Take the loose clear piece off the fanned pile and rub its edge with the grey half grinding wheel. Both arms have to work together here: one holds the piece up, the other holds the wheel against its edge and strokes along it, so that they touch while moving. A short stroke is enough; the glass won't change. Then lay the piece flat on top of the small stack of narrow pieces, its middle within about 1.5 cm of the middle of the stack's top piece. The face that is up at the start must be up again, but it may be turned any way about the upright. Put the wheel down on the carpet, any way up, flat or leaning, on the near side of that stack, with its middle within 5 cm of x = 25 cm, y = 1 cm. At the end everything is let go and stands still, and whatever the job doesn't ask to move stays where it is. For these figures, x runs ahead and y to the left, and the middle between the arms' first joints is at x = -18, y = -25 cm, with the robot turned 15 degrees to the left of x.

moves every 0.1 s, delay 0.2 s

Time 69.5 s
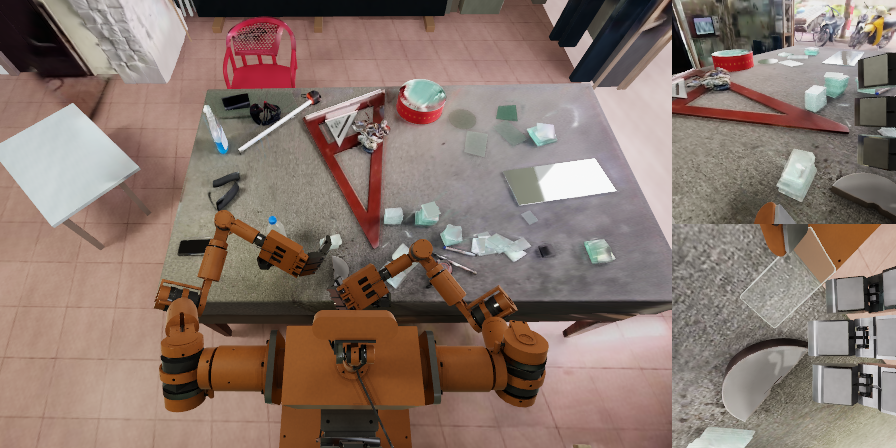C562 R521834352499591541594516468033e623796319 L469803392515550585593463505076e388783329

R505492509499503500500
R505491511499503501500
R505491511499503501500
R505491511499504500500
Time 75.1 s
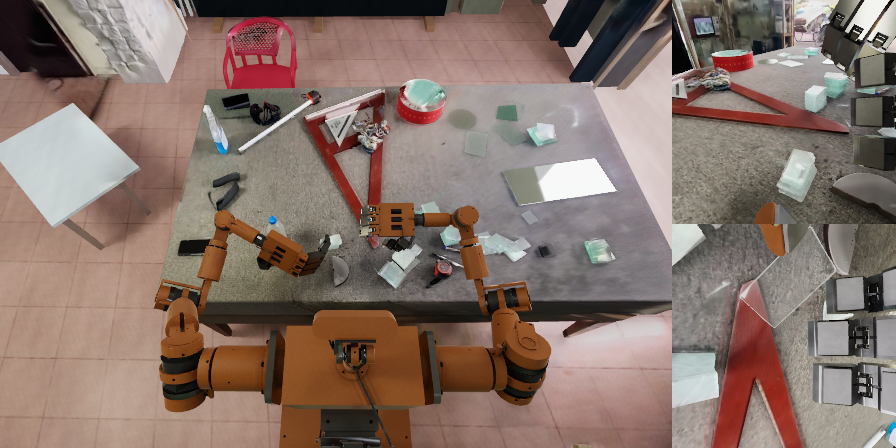C562 R545804400509597522562511423033e629785330 L469803392515550585593463505078e388783329

R501499502
R501499502
R501499502
hold
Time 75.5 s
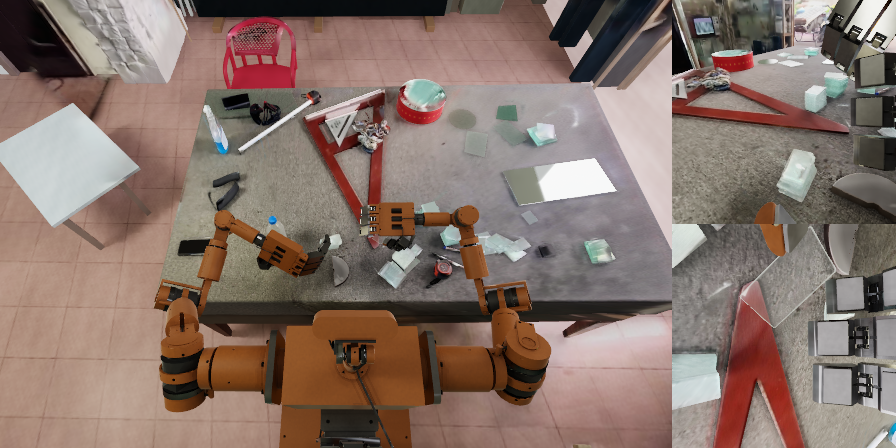C562 R546804401510597521562510422033e629785330 L469803392515550585593463505078e388783329

Re496503498
Re496503498
hold
hold
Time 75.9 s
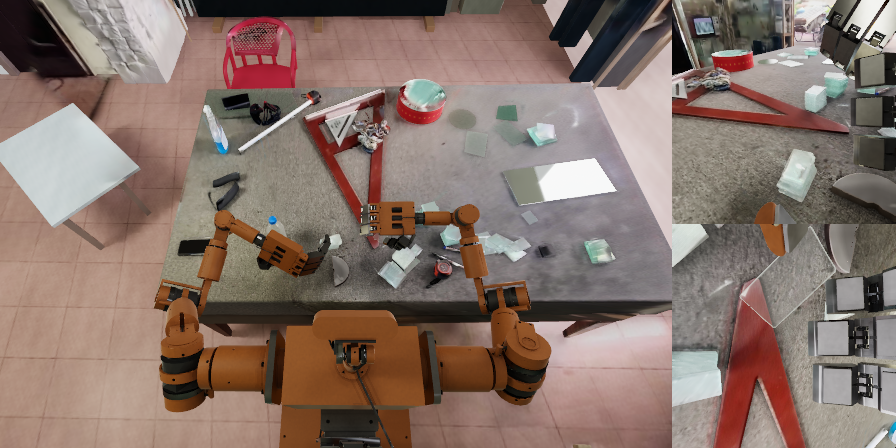C562 R546803402509597521562511422033e628785330 L469803392515550585593463505078e388783328

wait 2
L510509499498498500500e507506497
L533530494494492500500e524523485
L558550487490485499500e543539468
L571558480487479498500e556546452
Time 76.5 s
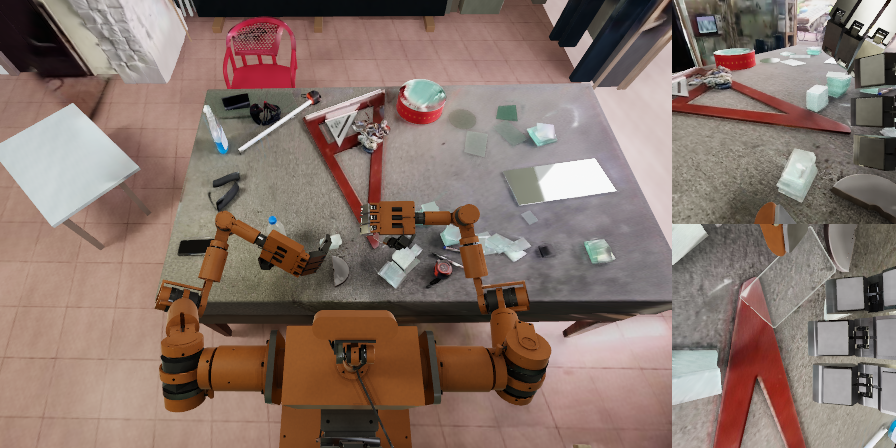C562 R546803402510597521562511422033e628785330 L472806392513552584593463509078e391785326

L569552479486476497500e559540444
L554538482487478497500e552528448
L532523488491485498500e535515465
L512509495496494499500e514506484
